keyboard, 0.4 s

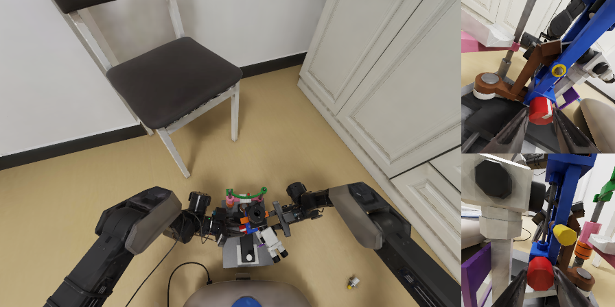R 106 665 97, -94 23 -25, -29 -17 94, 30. L 32 664 79, 91 41 -7, 21 -58 -79, 30. Camera 823, 0 86 51, 100 0 0

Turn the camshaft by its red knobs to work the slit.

R> a1 z15 L> d1 r1 z13
